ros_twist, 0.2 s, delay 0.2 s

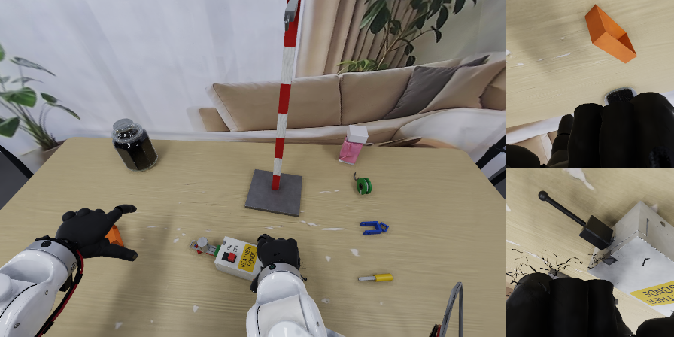R 364 -61 44, 9 24 -97, -95 31 -1, 88, tips -29 -83 212, -13 -207 208, -4 -128 129, 4 -129 100, 23 -132 101. L 411 315 112, 16 -32 -94, 95 29 6, 91, tips -62 95 196, -45 221 195, -21 139 96, -6 135 87, 10 128 81. Camera 161 -12 621, 68 1 -74, 0 -100 -1

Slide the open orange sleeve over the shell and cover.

right_twist: {linear: {x: -0.005, y: -0.009, z: 0.080}, angular: {x: -0.01, y: 0.02, z: 0.00}}
right_gripper: {position: 0.090}
right_thumb: {thumb_x: 0.000, thumb_y: 0.000, thumb_z: 0.000}
right_index: {index_x: 0.000, index_y: 0.000, index_z: 0.000}
right_middle: {middle_x: 0.000, middle_y: 0.000, middle_z: 0.000}
right_ring: {ring_x: 0.000, ring_y: 0.000, ring_z: 0.000}
right_little: {little_x: 0.000, little_y: 0.000, little_z: 0.000}
left_twist: {linear: {x: 0.023, y: 0.128, z: -0.042}, angular: {x: 0.04, y: 0.13, z: 0.38}}
left_gripper: {position: 0.094}
left_thumb: {thumb_x: 0.000, thumb_y: 0.000, thumb_z: 0.000}
left_index: {index_x: 0.000, index_y: 0.000, index_z: 0.000}
left_middle: {middle_x: 0.000, middle_y: 0.000, middle_z: 0.000}
left_ring: {ring_x: 0.000, ring_y: 0.000, ring_z: 0.000}
left_little: {little_x: 0.000, little_y: 0.000, little_z: 0.000}
